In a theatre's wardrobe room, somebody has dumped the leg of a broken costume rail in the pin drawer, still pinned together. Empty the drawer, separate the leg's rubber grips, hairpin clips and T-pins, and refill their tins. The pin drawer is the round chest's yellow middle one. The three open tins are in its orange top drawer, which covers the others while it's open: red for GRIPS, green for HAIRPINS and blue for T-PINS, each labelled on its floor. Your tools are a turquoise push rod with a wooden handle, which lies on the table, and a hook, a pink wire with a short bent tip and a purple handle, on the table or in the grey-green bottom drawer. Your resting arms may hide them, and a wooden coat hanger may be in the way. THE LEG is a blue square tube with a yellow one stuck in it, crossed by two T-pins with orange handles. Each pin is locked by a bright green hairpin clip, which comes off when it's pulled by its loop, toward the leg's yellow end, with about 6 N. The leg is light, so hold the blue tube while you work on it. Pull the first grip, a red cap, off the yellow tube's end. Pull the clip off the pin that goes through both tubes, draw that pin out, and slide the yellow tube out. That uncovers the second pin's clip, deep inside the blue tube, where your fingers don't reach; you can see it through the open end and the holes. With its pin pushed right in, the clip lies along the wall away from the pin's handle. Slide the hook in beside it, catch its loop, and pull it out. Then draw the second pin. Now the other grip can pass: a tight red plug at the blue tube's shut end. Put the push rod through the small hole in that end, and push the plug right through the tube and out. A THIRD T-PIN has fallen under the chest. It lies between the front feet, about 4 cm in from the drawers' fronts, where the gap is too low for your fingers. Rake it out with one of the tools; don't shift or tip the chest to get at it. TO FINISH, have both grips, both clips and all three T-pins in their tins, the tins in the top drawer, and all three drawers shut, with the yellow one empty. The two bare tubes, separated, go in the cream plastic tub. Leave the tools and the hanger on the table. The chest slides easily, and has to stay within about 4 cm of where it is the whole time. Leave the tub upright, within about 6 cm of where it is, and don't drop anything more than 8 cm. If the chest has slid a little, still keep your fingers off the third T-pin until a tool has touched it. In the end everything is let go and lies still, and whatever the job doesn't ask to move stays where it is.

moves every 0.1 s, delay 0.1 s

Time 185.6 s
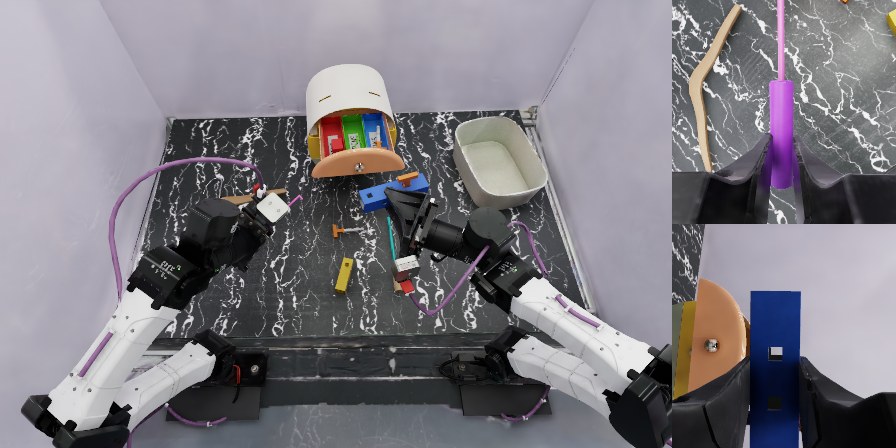C560 R515663357408501540499400500032 L453680346533564569570533437016

L513484489501520511490
L512486489501519511490
L511489489500518510490
L513485490501518510490
L511490493500514507490
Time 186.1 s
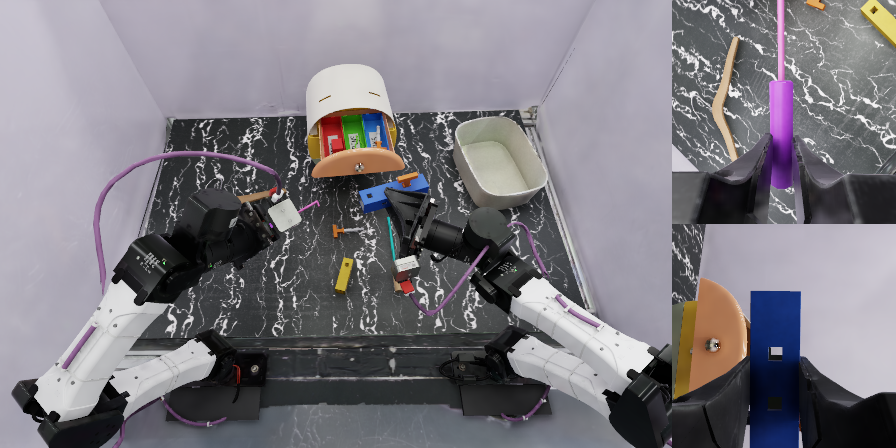C560 R515663357408501540499400500032 L458669342541566563550542424016

L509495494500512507490
L508497494499511506490
L509495494500511506490
L510494495500510505490
L509496495500510505490
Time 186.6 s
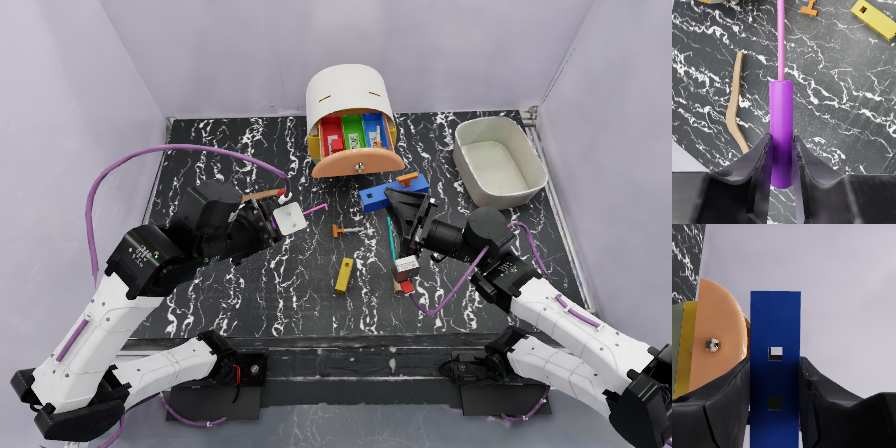C560 R515663357408501540499400500032 L460664341545567559538546420016

L508497495500509505490
L507497496500509504490
L508497496500508504490
L507500497500507503490
L506502497499505503490
